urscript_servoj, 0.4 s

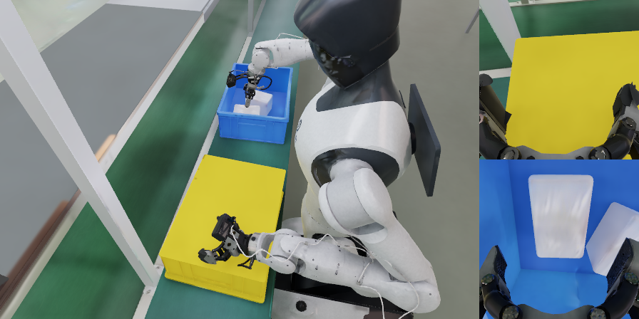R joints 19 2 -23 -91 -4 -6 63, 370 -539 164, 24 3 -97, 12 -99 0, 119. L joints 128 -79 -93 -136 78 -2 -15, 353 246 215, 95 -13 -27, -14 -99 1, 120. Camera 176 645 1042, 13 -66 -74, -98 -19 0
servoj([0.3240, 0.0270, -0.4008, -1.5909, -0.0613, -0.0965, 1.1045]) # right
rq_move(2) # right
servoj([2.2299, -1.3713, -1.6265, -2.3756, 1.3606, -0.0392, -0.2703]) # left
rq_move(0) # left

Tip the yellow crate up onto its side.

servoj([0.3525, 0.1879, -0.3512, -1.7597, -0.0927, -0.1813, 1.0832]) # right
rq_move(115) # right
servoj([2.2912, -1.2558, -1.8001, -2.3825, 1.1890, -0.2122, -0.2746]) # left
rq_move(114) # left
